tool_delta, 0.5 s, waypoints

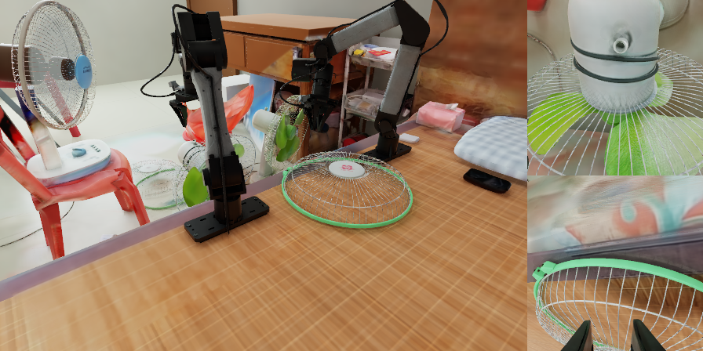R 165 369 962, -15 87 -48, 93 28 23, 23. L -216 354 991, -1 100 1, 71 0 71, 98. Camera 472, 0 50 87, 100 0 0

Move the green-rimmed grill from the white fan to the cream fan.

R480504540491484505499 L494501505501496498500
